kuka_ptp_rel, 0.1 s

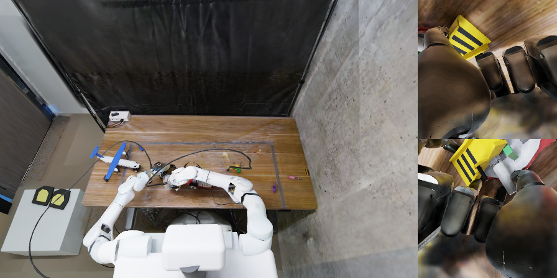R joints -1 -9 -79 -83 -66 38 46, 440 139 21, 43 -39 -82, -15 -92 36, 13, tips -24 -150 235, -24 -171 237, -7 -144 142, 13 -146 138, 32 -150 128. L joints 53 52 25 -94 27 -16 -17, 505 174 19, -7 -43 -90, 99 -15 0, 47, tips -37 141 234, -38 201 235, -12 152 144, 5 158 133, 24 162 123. Camera -106 -29 1373, 55 -2 -83, -2 -100 2

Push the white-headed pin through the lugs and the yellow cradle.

R: PTP_REL {A1 0.15, A2 0.11, A3 0.02, A4 0.38, A5 -0.04, A6 0.24, A7 -0.31}
R: GRIP(0.0)
L: GRIP(0.0)
